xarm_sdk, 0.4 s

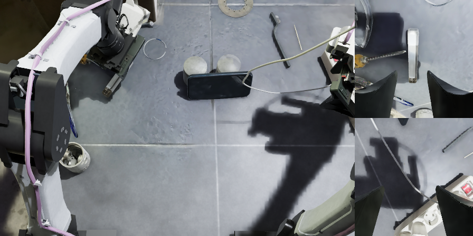R 325 -325 136, 27 64 -72, 92 -39 0, 86. L 408 148 54, 20 -11 -97, -50 -86 0, 49. Camera -2 -6 848, 34 1 -94, 1 -100 0
right.set_servo_cartesian([324.7, -324.6, 135.9, -179.8, -43.9, 67.1])
right.set_gripper_position(841)
left.set_servo_cartesian([407.9, 148.4, 53.7, -179.9, -13.2, -30.3])
left.set_gripper_position(483)

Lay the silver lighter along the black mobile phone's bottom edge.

right.set_servo_cartesian([324.7, -324.5, 136.0, -180.0, -43.9, 67.2])
right.set_gripper_position(850)
left.set_servo_cartesian([403.2, 150.5, 31.5, -179.8, -12.2, -30.8])
left.set_gripper_position(489)
